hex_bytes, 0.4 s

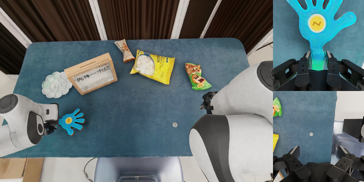R 216 562 131, 1 100 3, 5 3 -100, 85. L -424 822 185, -2 100 3, 17 3 -99, 31. Camera 892, -2 92 39, 100 2 0

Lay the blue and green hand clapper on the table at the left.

8008008008008008000019C7A5999980A80AA51FFF
